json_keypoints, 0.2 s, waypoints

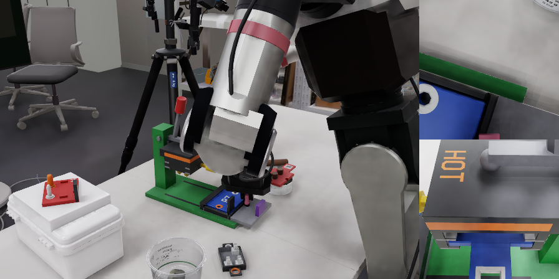R 351 -54 143, -7 81 -58, 100 9 0, 40. L 169 20 53, 17 -39 -91, -91 -41 0, 8. Camera -308 795 590, 56 -73 -39, -79 -61 0
{"right": {"points": [359.3, -151.6, 212.2, 320.9, -56.8, 142.5, 381.0, -51.6, 142.6]}, "left": {"points": [148.4, 65.9, 161.7, 156.5, 13.9, 52.9, 182.1, 25.3, 53.0]}}

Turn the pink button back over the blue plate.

{"right": {"points": [359.0, -151.6, 212.1, 320.6, -56.9, 142.4, 380.8, -51.6, 142.6]}, "left": {"points": [140.6, 61.7, 161.7, 160.1, 13.8, 53.0, 176.9, 24.8, 53.0]}}
